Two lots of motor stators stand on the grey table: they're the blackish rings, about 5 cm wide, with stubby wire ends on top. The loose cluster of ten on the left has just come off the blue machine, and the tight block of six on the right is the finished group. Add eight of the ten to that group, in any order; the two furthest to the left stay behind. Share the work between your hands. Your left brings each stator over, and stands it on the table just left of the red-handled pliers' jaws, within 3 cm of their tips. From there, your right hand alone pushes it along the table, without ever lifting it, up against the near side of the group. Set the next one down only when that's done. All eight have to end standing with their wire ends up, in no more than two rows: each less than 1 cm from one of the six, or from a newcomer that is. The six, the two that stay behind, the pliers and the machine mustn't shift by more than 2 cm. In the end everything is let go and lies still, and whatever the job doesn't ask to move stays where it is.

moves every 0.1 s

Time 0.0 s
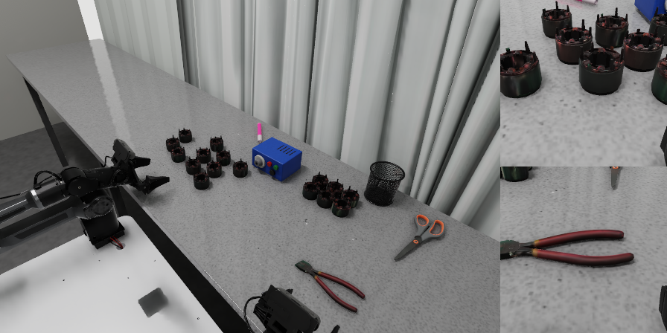C537 R533645331564535568573500432100 L431646441571532563564507424100

R500500500498500501489 L502494501498500502494
R500500499496500503489 L503487501496500504494
R502499499493501506484 L510473504493502507490
R503495498492502507489 L518457506491503508493
R506490498490504509485 L534445511489505508490
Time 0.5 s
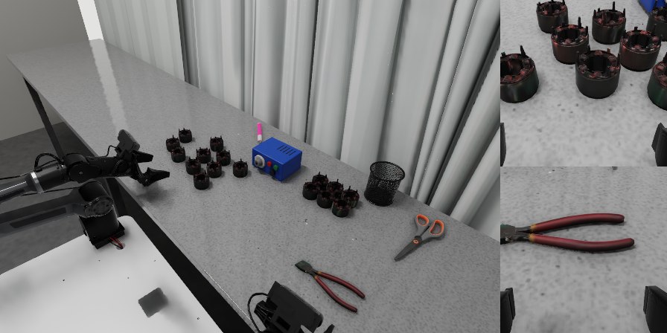C537 R533647330562546564572500431077 L434640442568544558562507422087

R507489497488505511489 L546442513487507510493
R509490497486506513484 L560450514486508511490
R511491497486507513488 L568459513485508511493
R512493496486508514484 L574476511487507512490
R513495496486508515489 L577487509488507513493
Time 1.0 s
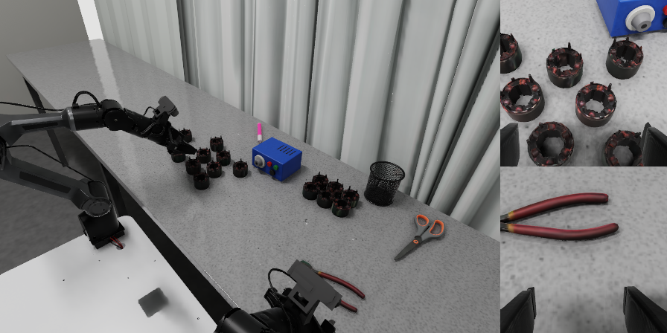C537 R536645329555568548566499425052 L459625447564567539551501414071

R510499497487506516484 L574504505489506514490
R508502498488504515489 L570515503490505516493
R505504499489503513484 L555521501491503514500
R503505498491502512489 L543522501493501513500
R501504498493502509494 L527515501496500509500
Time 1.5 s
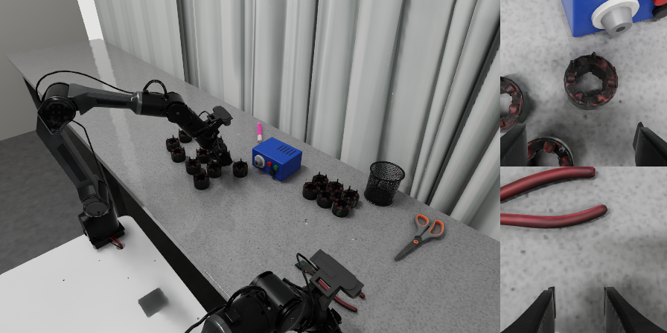C537 R539647328543584534562500421029 L483638449547585524546500411063

R500503497494501507500 L518508500497500506500
R499501498496501505500 L509497500
R499499498498501503500 L504488500
R499498498 L501484499
R499498498 L500483499
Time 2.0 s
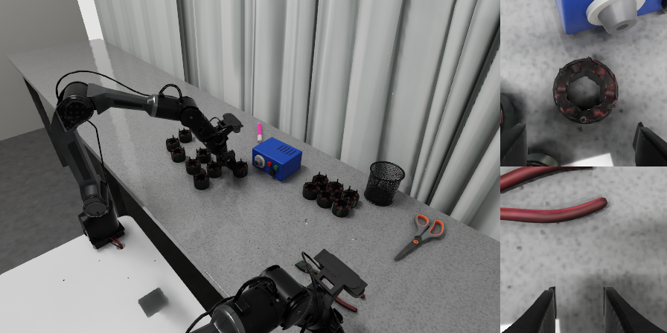C537 R539648328540586531561500421028 L487643449542588522545501411063

R499498498 L500483499
R499498498 L500483499
L499485499
L499488499
L499491499
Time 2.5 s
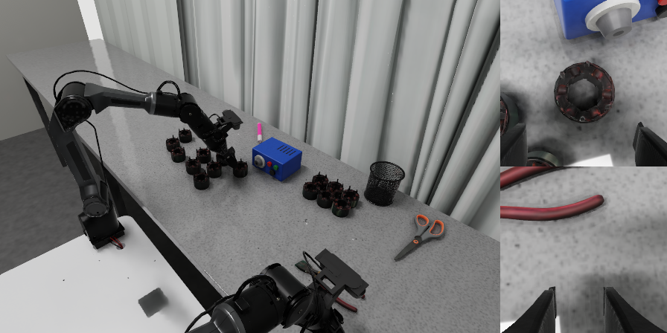C537 R539648328539587530561500421028 L487640449543588523545501411063

L500495499
hold
hold
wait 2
L505507502
L509513504
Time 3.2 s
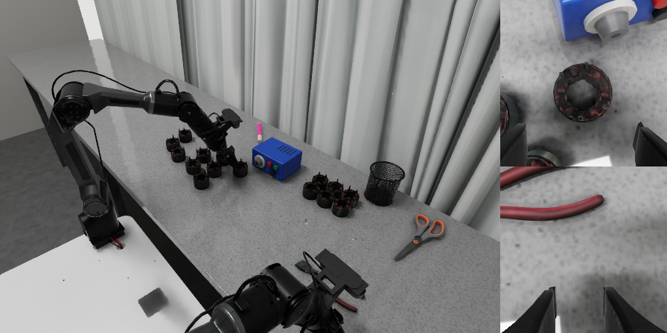C537 R539648328539587530561500420028 L487639449543587523546501411063

L514523507
L518533510
L517536511
L514537511
L510531509
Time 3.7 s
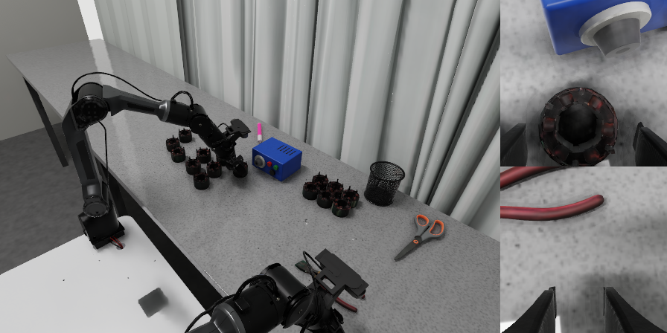C537 R539648328539587530561500420028 L493650451543587522545500411063

L507524508
L504516506501500499467
L501510504501500499467
L499507504501500500482
L499507503501500501485
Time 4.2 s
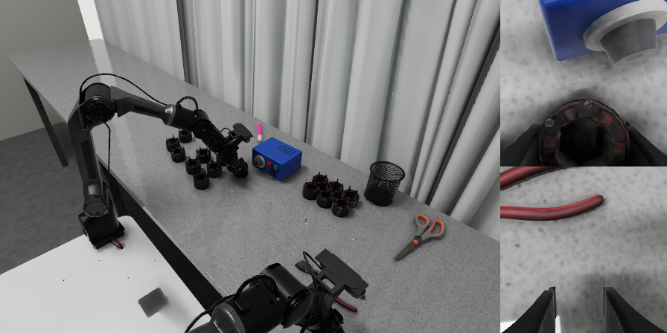C537 R539648328539587530561500421028 L495653452544587523546500411047

L502496497500500500485
L504484493500500500485
L505471488
L507459483
L507458484
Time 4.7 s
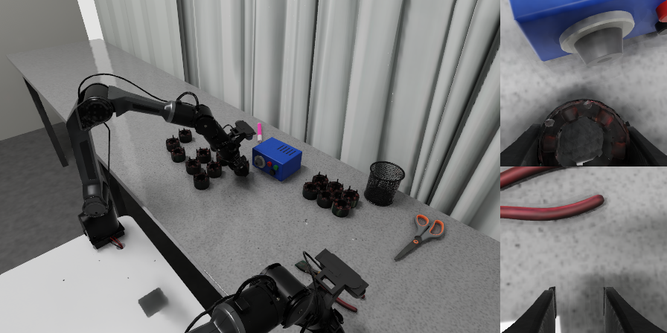C537 R539648328539587530561500421028 L496647448542588522546501411047

L506461486
L503473492
L501483496
L501488500
L501489501
